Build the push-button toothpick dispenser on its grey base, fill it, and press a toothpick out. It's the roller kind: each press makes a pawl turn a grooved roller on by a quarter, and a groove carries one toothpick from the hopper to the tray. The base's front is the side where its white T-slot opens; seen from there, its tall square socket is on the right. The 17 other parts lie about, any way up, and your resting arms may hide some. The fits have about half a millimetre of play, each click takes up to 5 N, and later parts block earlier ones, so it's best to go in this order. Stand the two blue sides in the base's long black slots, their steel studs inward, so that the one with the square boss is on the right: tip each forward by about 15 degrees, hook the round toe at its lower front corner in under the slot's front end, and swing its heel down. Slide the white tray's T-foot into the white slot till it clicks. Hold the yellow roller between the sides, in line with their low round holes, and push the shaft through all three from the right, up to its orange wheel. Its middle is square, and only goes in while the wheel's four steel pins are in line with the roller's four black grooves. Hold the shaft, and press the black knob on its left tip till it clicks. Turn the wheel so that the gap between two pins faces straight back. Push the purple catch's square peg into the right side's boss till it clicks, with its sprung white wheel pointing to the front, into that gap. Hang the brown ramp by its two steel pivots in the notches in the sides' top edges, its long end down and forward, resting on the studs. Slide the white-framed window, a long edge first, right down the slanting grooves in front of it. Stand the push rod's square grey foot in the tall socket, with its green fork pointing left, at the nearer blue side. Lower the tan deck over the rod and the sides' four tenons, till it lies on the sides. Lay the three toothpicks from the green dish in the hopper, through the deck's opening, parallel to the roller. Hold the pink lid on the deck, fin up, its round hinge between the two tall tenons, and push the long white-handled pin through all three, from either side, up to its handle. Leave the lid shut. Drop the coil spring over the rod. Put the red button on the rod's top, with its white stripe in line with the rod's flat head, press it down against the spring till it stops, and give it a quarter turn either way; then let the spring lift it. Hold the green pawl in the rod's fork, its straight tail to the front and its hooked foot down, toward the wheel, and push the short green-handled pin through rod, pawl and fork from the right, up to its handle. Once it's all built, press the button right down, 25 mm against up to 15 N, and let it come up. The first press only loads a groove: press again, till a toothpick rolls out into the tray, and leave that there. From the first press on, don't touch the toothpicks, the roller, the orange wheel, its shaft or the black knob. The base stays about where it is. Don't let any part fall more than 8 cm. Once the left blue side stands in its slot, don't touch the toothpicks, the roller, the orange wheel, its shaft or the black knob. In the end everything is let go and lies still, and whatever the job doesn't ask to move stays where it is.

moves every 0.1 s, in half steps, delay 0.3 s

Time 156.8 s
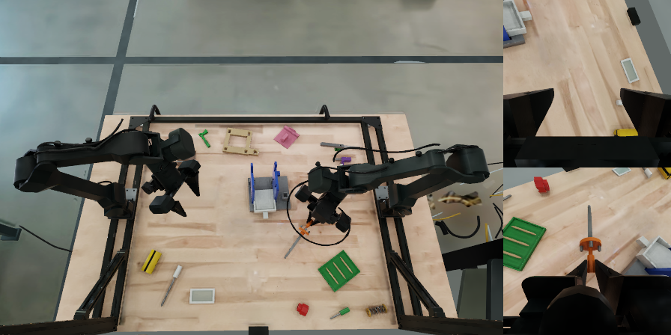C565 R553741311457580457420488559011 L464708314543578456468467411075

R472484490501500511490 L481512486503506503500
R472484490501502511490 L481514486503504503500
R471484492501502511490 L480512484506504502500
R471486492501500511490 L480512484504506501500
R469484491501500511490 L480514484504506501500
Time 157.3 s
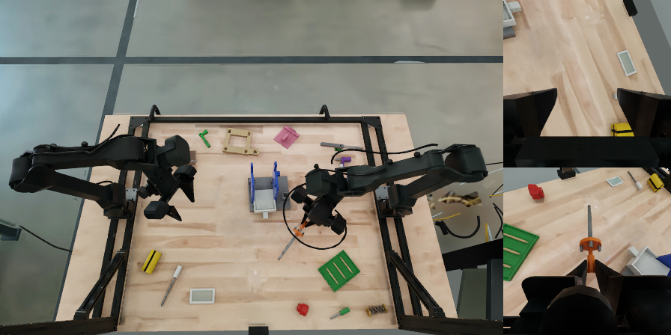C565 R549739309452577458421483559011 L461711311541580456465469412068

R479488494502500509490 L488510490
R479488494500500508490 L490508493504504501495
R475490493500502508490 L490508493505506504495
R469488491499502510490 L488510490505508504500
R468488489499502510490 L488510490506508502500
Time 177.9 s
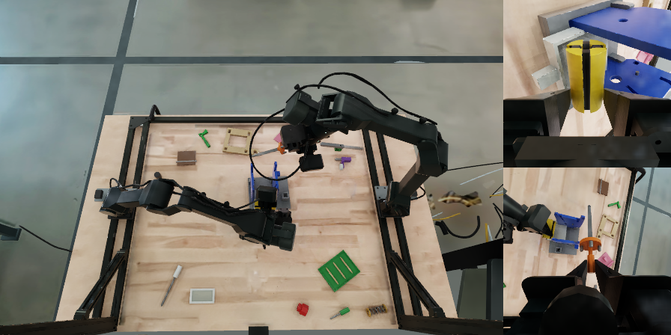C565 R535692356465592518481474595011 L522742328528570565501432573035

L495500509498496499490
L500500508498492499490
L502498507500494500490
L502500507500492500490
L502500507500492500490
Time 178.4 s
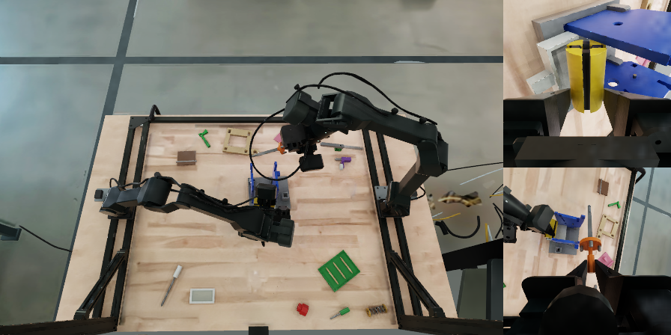C565 R535692356465592518481474595011 L521742330527571565501432573035

L502500509500490500490
L502500507500494500490
hold
hold
hold
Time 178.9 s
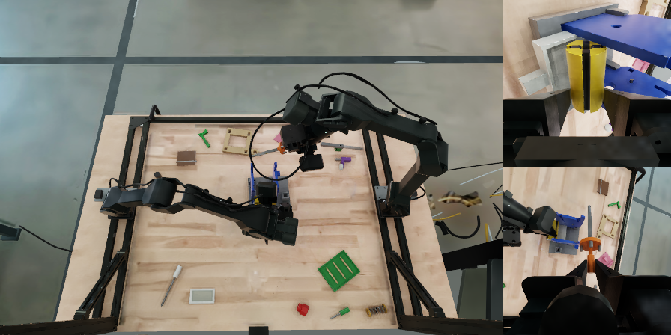C565 R535692356465592518481474595011 L521742331523571567497432573035

hold
L500500515
L499502527
L498502530
L499500527
L499500518
L499500510
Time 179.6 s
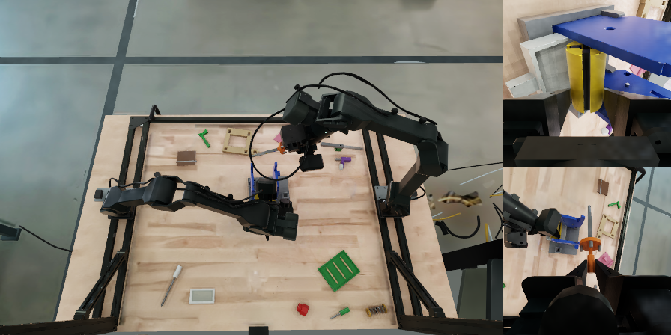C565 R535692356465592518481474595011 L521743335522571567496432573035

L499500510
L499500510
L500500508
L499500510
L499498510
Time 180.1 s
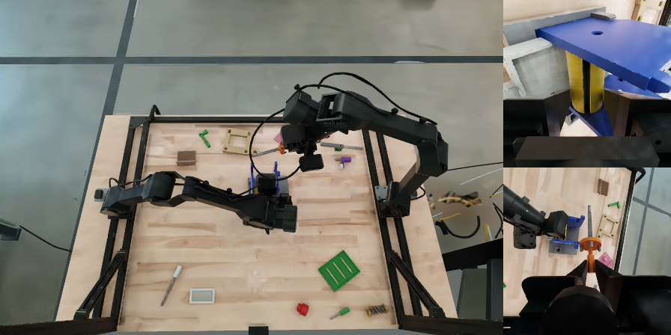C565 R535692356465592518481474595011 L521743339522571567496432573035

L500498508
L500498508
hold
hold
hold
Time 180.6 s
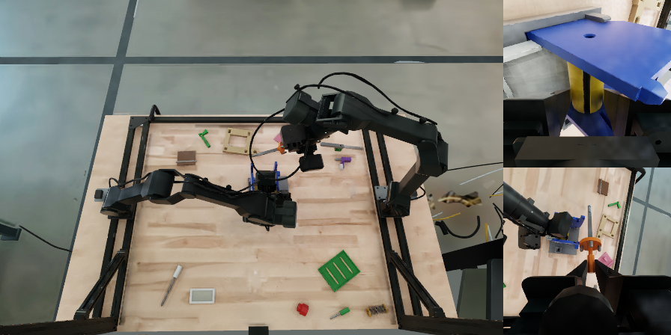C565 R535692356465592518481474595011 L520743342522571567496432573035

hold
R510498503505502497490
R523494509508504494490
R528494512511506491490
R528494512511506491490
R528494512512506493490
R521494508507504496490
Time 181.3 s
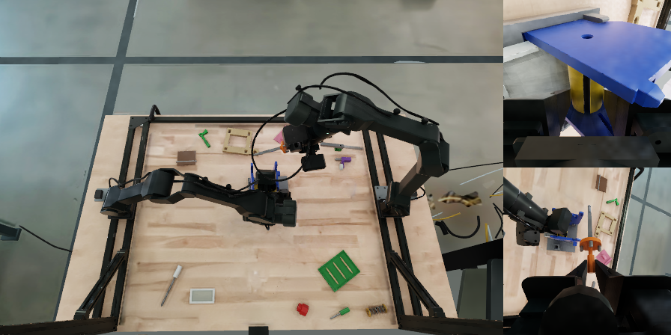C565 R538691357468592522482471594011 L520743342522571567496432573035

R520504504504502495490
R522512502500502494490
R526516503498504493490
R527516506496504493490
R528516504496504493490
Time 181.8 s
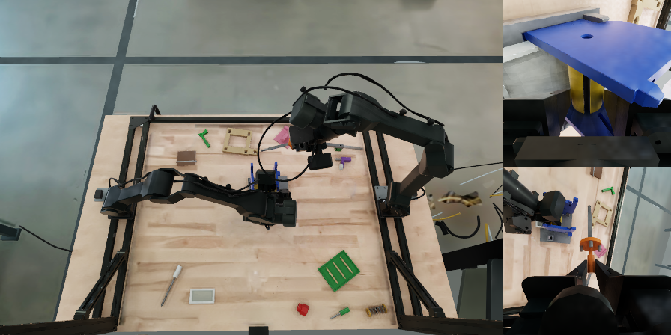C565 R544691359474592529483466592011 L520743342522571567496432573035

R526516503498504493490
R526516503498504493490
R516510502
R515512500492502498490
R518518497488502499490
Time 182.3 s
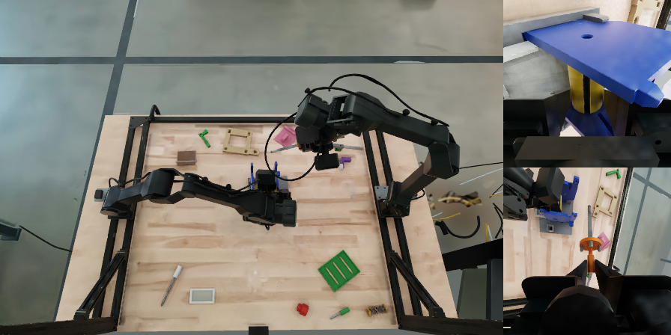C565 R550694360480594528484469594011 L520743342522571567496432573035

R520524497484504498490
R520524497485504496490
R518520497487504496490
R516520494484504498490
R514524494481504501490
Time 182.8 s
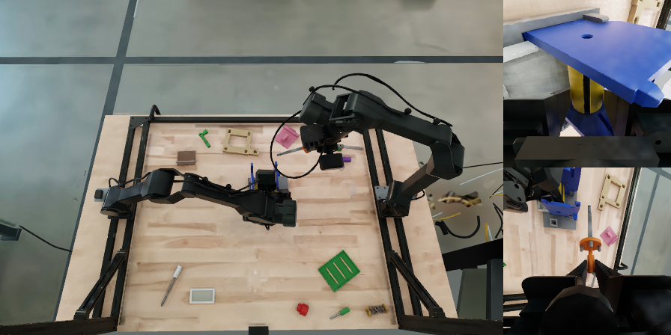C565 R555698360484597520487477597011 L520743342522571567496432573035

R516526494479504500490
R514524494481504501490
R512524493481506501490
R513526491480506503490
R514528494480506505490
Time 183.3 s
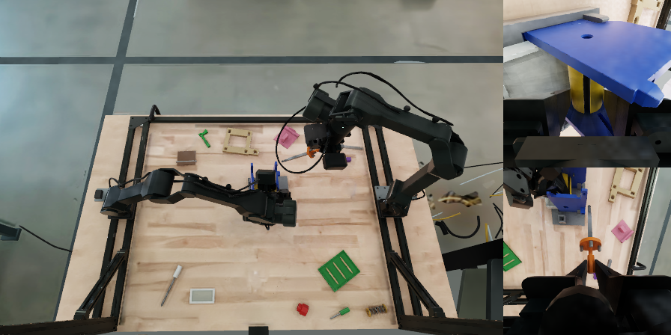C565 R559703359485599506491493599011 L520743342522571567496432573035

R510520495482504503490
R508520494482506503490
R509524492481506507490
R512530489479508507490
R507520491486506504490
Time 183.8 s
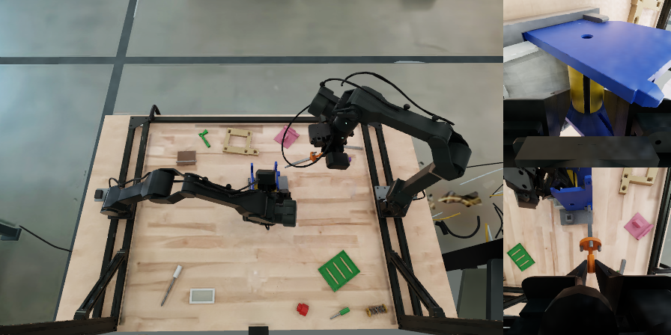C565 R562709357482598491497508600011 L520743342522571567496432573035

R504518493486506506490
R507522491481506509490
R509528490478508510490
R506520493486506506490
R504520493488506507490
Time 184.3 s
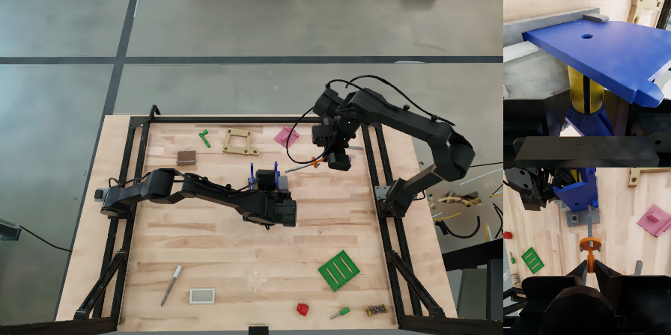C565 R564713355477595480501521598011 L520743342522571567496432573035

R505522491485506510490
R505528489480508513490
R504520493485506508490
R502518492487506509490
R503524490487508511490
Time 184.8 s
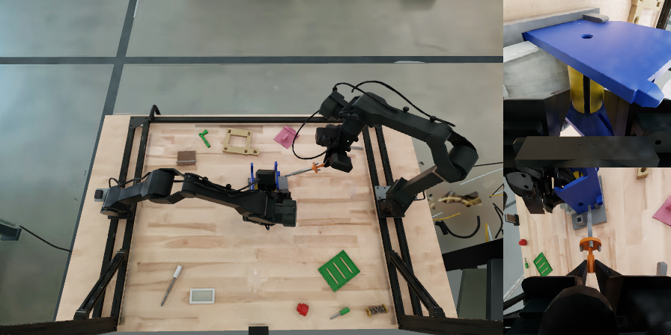C565 R565720353467588467506537593011 L520743342522571567496432573035

R503528488484508514490
R502518492487506511490
R500518492488506511490
R501524490486506513490
R501528488484506514490
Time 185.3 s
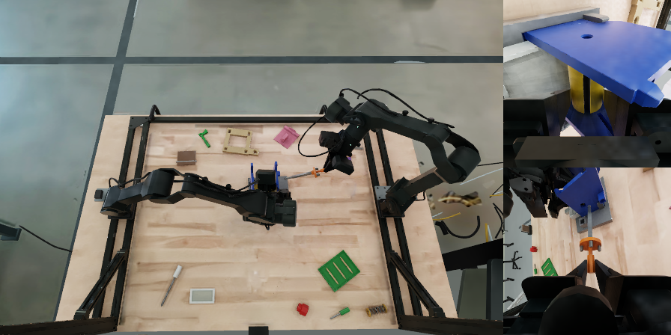C565 R566725351456580459508549587011 L520743342522571567496432573035

R500520492488506511490
R501520490488504511490
R501522490488504511490
R501522490488506511490
R498520491490504512490
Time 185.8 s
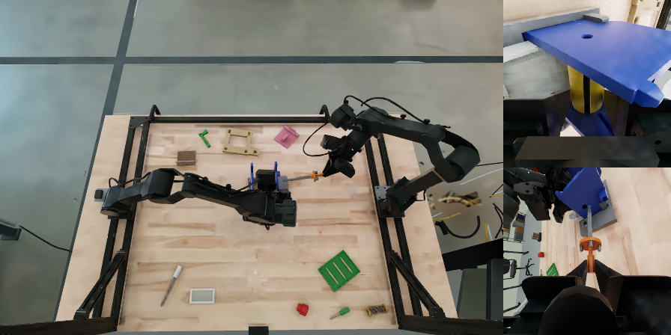C565 R566730349446571454507558581011 L520743342522571567496432573035

R498518491491504510490
R500512494494502507490
R497510495496500505490
R495510495
R495512495496498505490
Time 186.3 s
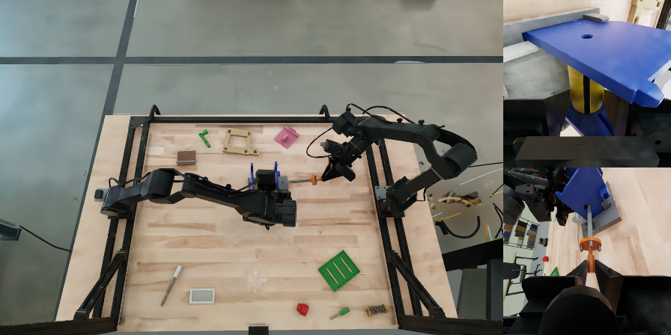C565 R566735346438561451504565576011 L520743342522571567496432573035

R497510495496498505490
R497508495496500505490
R497510495
R495510495497500503490
R495510496497498503490
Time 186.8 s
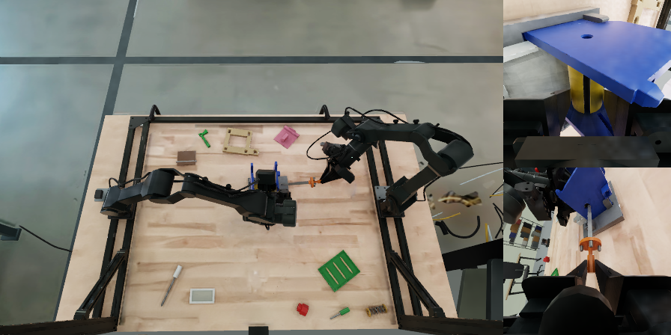C565 R565737345435557449501567574011 L520743342522571567496432573035

R497508495497498503490
R497508495497498503490
R497508495496500505490
R497510495
R497510495497500503490
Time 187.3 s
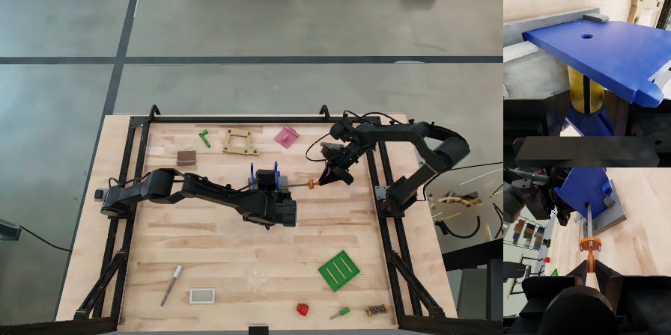C565 R564739344434555448499568573011 L520743342522571567496432573035

R497510495495498503490
R497506495
hold
hold
hold
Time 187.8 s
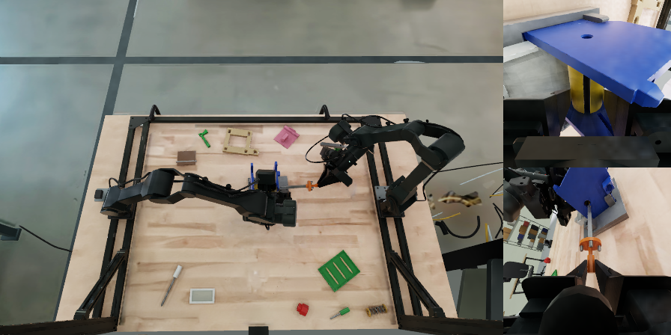C565 R564741343433551446496570571011 L520743342522571567496432573035

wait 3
R496500499
R490498497
R491498495499500502490
R492498498
R492500500
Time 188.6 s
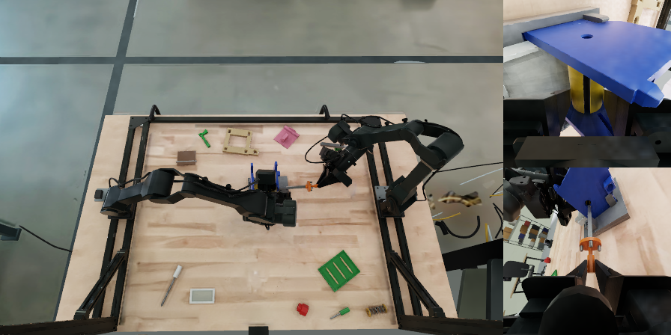C565 R563741343433551446496570571011 L520743342522571567496432573035

R490500499
R494500498
R494500498
R492500500
R490500499
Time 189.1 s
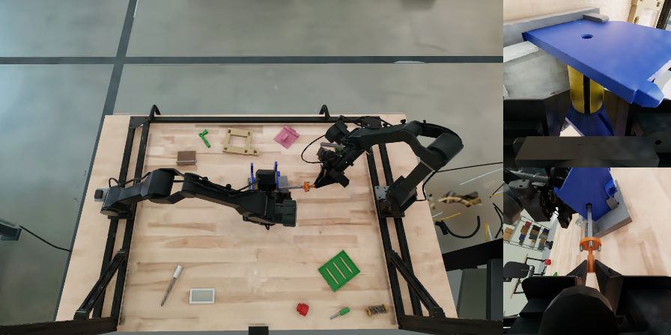C565 R561741343432550446495571571011 L520743342522571567496432573035

R492500500
R492498500
R492500500
R490500499
R494500498
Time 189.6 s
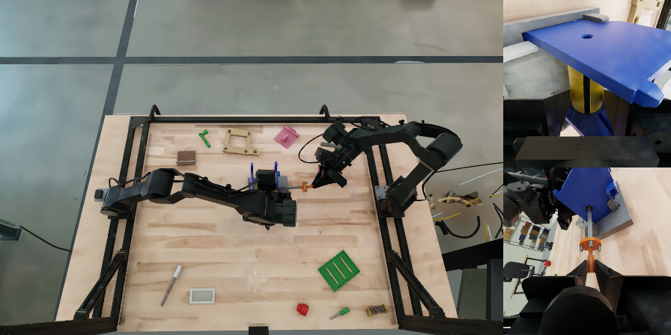C565 R559741342432550446495571571011 L520743342522571567496432573035

hold
hold
hold
hold
hold
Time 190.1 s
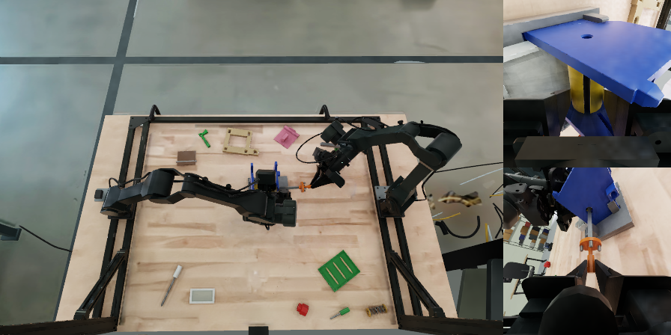C565 R557741342432550446496571571011 L520743342522571567496432573035

R494500500
R489500501
R488498499
R490500499
R490500499
R490500499
R490500499
R490498499
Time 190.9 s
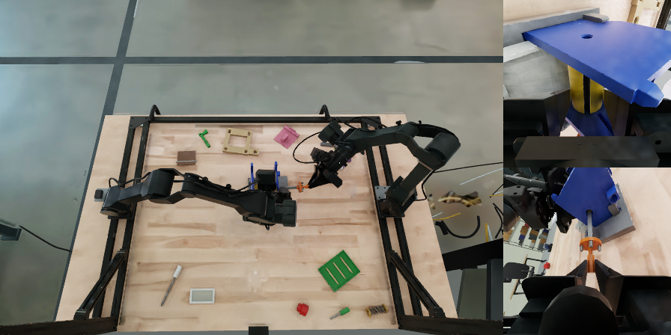C565 R555741342432550446495570571011 L520743342522571567496432573035

R490500499
R490500499
R490500499
R490500499
R492500498
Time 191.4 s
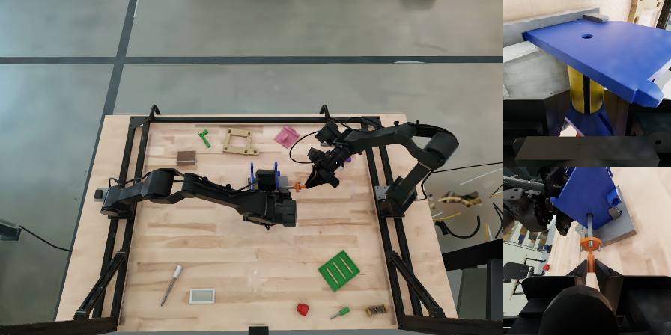C565 R553741342433550446495570571011 L520743342522571567496432573035

hold
hold
hold
hold
R492500500
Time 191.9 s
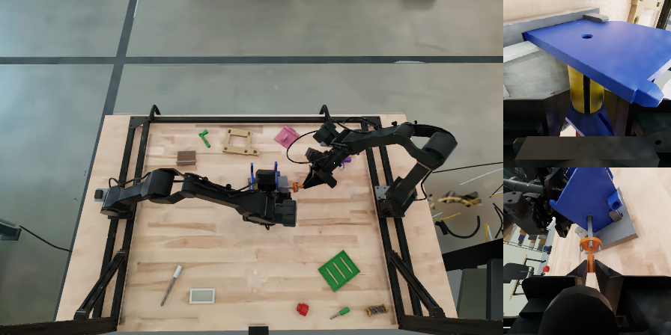C565 R551741342433550446496570571011 L520743342522571567496432573035

R484498499
R482498497
R484500498
R484498499
R485498500
R487500501
R488500499
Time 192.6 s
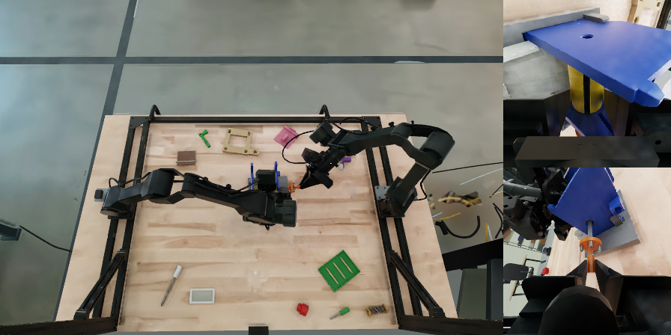C565 R548741342433550446496570571011 L520743342522571567496432573035

R490500499
R490500499
R490498499
R490500499499500502490
R492500500
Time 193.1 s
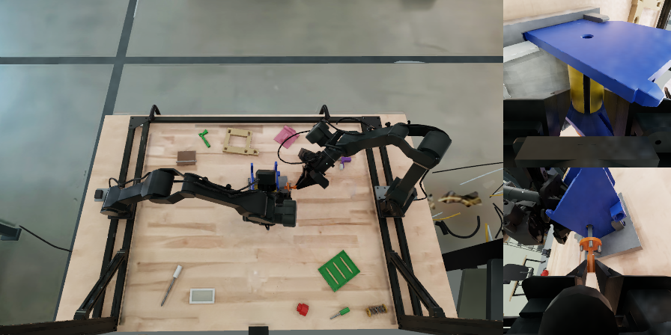C565 R545741341433550446496570571011 L520743342522571567496432573035

R492500498
R490498497
R490498499
R488498499
R490500499
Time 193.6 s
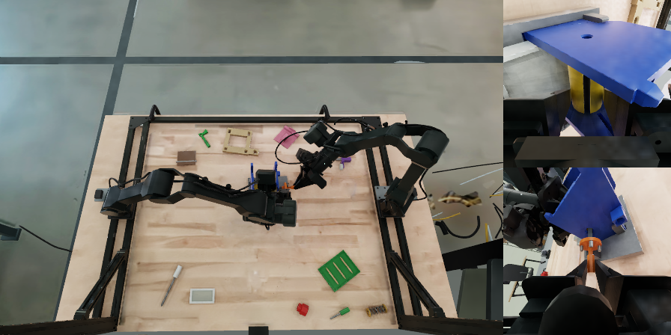C565 R543741341432550446495570571011 L520743342522571567496432573035

R492500500
R494500500
hold
hold
hold
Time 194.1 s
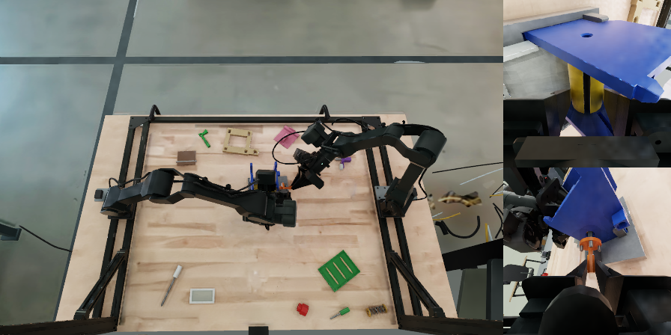C565 R541741341432550446495571571011 L520743342522571567496432573035

hold
R496500499
R492498500
R490500499
R490500499
R490500497
R490498499
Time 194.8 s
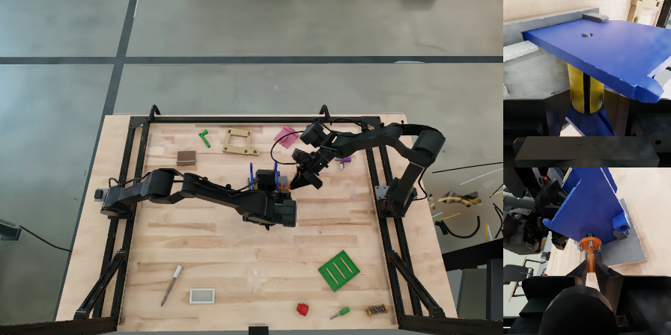C565 R539741341432550446495570571011 L520743342522571567496432573035

R494500500
R494498498
R492498500
R490500499
R490500499
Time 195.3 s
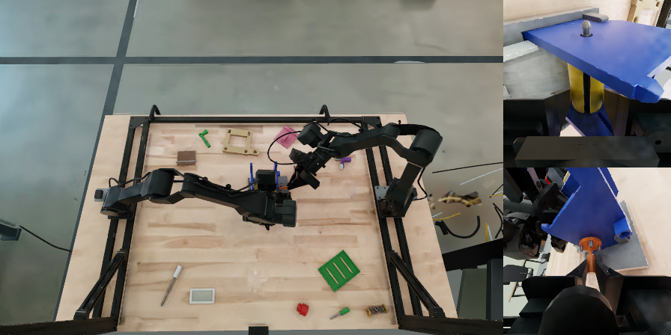C565 R537741341432550446495570571011 L520743342522571567496432573035

R496498499
hold
hold
hold
R498500499500500500514 L500502500501500498514
